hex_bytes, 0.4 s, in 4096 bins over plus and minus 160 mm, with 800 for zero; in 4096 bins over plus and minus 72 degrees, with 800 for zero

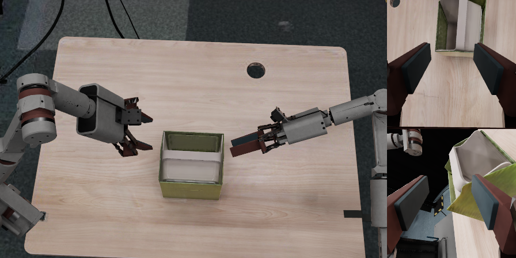R 93 1022 397, -93 30 -21, 12 78 61, 49. L -95 932 391, 43 89 14, 1 15 -99, 49. Camera 1205, 0 92 39, 100 0 0

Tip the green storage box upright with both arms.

65AA9D8F583E87D7575C28008008008008008005CE
